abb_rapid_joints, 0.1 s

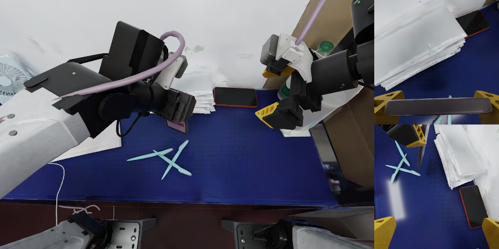R joints -5 83 87 -81 -37 -76, 284 -155 256, 25 59 -77, 96 -28 10, 93. L joints -29 78 64 -37 4 -4, 317 41 185, 52 -36 -77, -47 -88 9, 74. Camera 63 0 544, 45 1 -89, 2 -100 -1
T_ROB_R: MoveAbsJ [-5.4,82.6,87.3,-80.7,-37.2,-76.3], vmax, fine, tool0;
T_ROB_R: g_MoveTo 93.2;
T_ROB_L: MoveAbsJ [-29.2,78.2,64.0,-36.9,4.1,-4.1], vmax, fine, tool0;
T_ROB_L: g_MoveTo 74.5;

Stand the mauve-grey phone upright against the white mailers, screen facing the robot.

T_ROB_R: MoveAbsJ [-5.7,83.4,86.0,-81.8,-33.3,-76.5], vmax, fine, tool0;
T_ROB_R: g_MoveTo 93.7;
T_ROB_L: MoveAbsJ [-30.9,86.6,75.3,-42.8,-8.0,-15.1], vmax, fine, tool0;
T_ROB_L: g_MoveTo 34.0;
